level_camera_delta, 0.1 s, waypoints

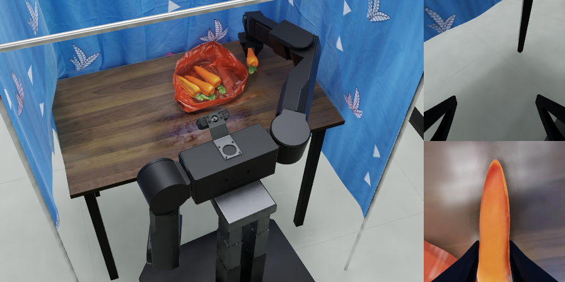R 156 1368 1644, 0 100 -3, 99 0 13, 35. L -84 1625 1312, 21 53 82, 94 13 -33, 99. Base. Camera 1400, 0 76 66, 100 0 0

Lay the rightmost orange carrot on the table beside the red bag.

R499419504517479503465 L500500500500499500500 B500500499
